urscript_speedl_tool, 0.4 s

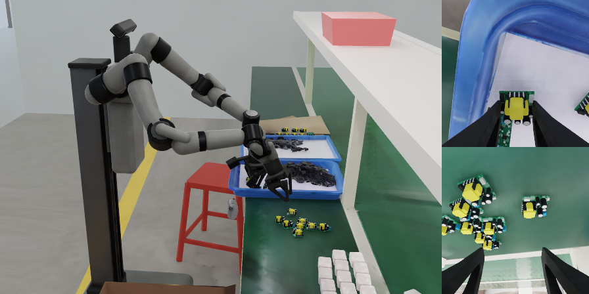R 223 741 1563, 45 88 -14, 29 1 96, 56. L 128 789 1760, 0 100 -5, -22 5 97, 29. Camera 827, 0 34 94, 100 0 0

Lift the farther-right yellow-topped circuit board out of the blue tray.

speedl(in_tool([0.000, 0.000, 0.000, 0.00, 0.00, 0.00]), a=5) # right
rq_move(96) # right
speedl(in_tool([0.002, 0.006, -0.052, 0.48, 0.10, -0.50]), a=5) # left
rq_move(203) # left
